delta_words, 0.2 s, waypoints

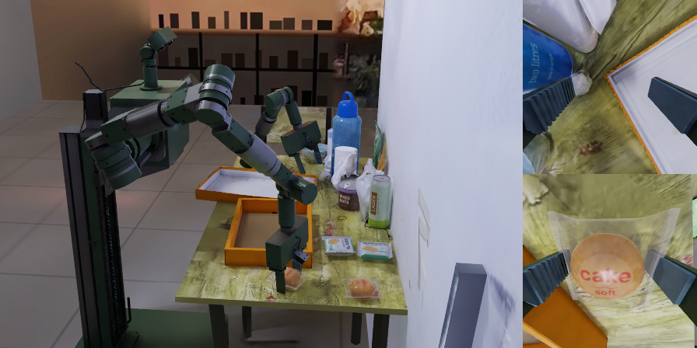R 74 815 1424, 5 100 9, -50 10 -86, 84. L 184 755 2158, 32 94 -7, -72 20 -66, 86. Camera 835, 0 34 94, 100 0 0

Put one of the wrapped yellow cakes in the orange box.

R up 5 tipaway 0 close 4 L right 0 tipaway 0
